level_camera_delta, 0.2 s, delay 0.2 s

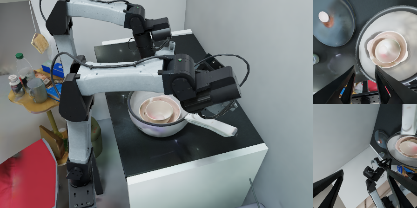R 129 497 615, 25 35 90, -58 80 -15, 98. L -6 684 859, 23 97 3, 3 2 -100, 47. Camera 852, 0 70 71, 100 -1 0

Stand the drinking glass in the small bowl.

R500500500500500500500 L482506627504444491524
